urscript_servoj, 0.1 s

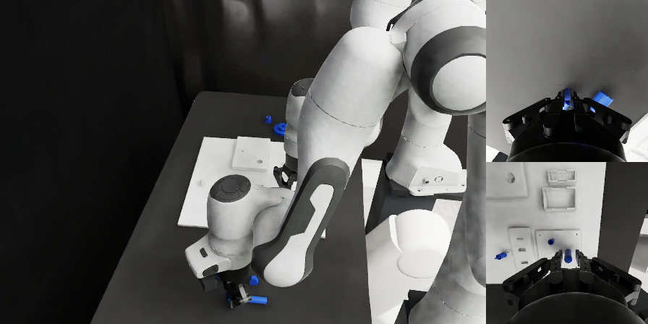R joints 22 5 5 -161 -1 165 72, 328 -75 48, -1 0 -100, -100 -3 1, 30. L joints -12 15 11 -147 -9 162 -73, 447 253 33, 0 0 -100, 58 -82 0, 11. Camera 345 798 880, 11 -76 -64, -99 -15 0
servoj([0.3836, 0.0795, 0.0940, -2.8044, -0.0233, 2.8789, 1.2599]) # right
rq_move(165) # right
servoj([-0.2077, 0.2703, 0.1839, -2.5624, -0.1551, 2.8296, -1.2820]) # left
rq_move(221) # left

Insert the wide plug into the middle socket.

servoj([0.3848, 0.0664, 0.0965, -2.8015, -0.0205, 2.8696, 1.2591]) # right
servoj([-0.2091, 0.2655, 0.1854, -2.5662, -0.1531, 2.8286, -1.2838]) # left
rq_move(255) # left
